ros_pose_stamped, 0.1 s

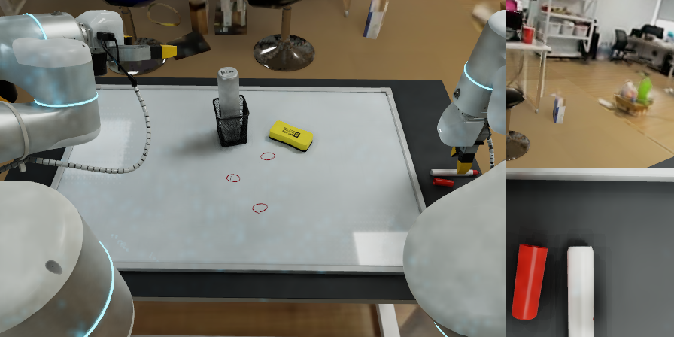R 717 -492 34, 0 0 -100, 100 -3 0, 33. L 928 235 252, 70 -63 -33, -62 -77 15, 134. Camera 59 30 833, 64 -2 -77, -3 -100 0
right_pose: {position: {x: 0.7173, y: -0.4917, z: 0.0343}, orientation: {x: 0.719, y: 0.695, z: -0.002, w: 0.001}}
right_gripper: {position: 0.0334}
left_pose: {position: {x: 0.9281, y: 0.2354, z: 0.2523}, orientation: {x: 0.782, y: -0.232, z: 0.522, w: 0.250}}
left_gripper: {position: 0.1344}

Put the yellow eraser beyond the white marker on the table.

right_pose: {position: {x: 0.7268, y: -0.4619, z: 0.0664}, orientation: {x: 0.730, y: 0.683, z: 0.002, w: 0.005}}
right_gripper: {position: 0.0385}
